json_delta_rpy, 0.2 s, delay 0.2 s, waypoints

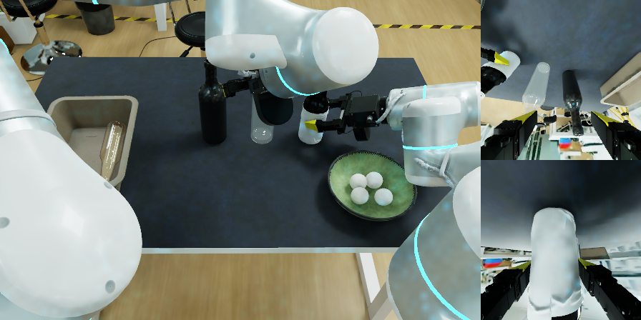R 820 -183 75, 31 85 -41, -94 35 1, 64. L 723 -9 247, 63 30 -72, -37 93 5, 81. Camera 44 17 789, 66 -2 -75, -1 -100 1

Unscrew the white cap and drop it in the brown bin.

{"right": {"position": {"x": -0.5, "y": -1.9, "z": -2.8}, "rotation": {"roll": -0.7, "pitch": -0.1, "yaw": -0.1}, "grip": 0.29}, "left": {"position": {"x": 14.6, "y": -23.1, "z": -3.6}, "rotation": {"roll": -1.1, "pitch": 5.4, "yaw": 1.0}, "grip": 1.00}}
